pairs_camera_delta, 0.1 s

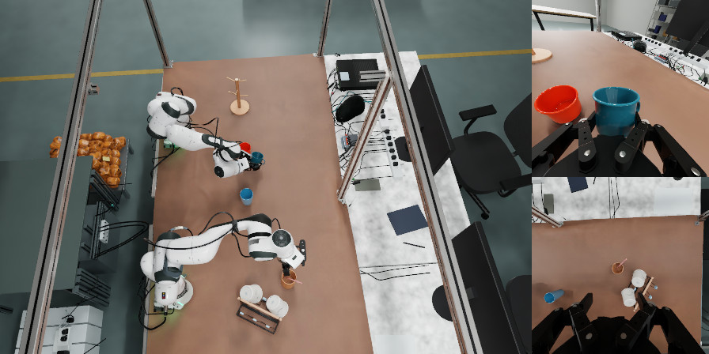R 94 387 1802, 11 44 89, 5 90 -44, 89. L -61 -100 2520, 59 -21 78, 75 48 -44, 72. Camera 2271, 0 -46 -89

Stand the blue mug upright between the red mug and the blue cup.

L: position x=-20 y=+23 z=-9 rotation rx=+9.9 ry=+6.1 rz=+1.8 grip=-40
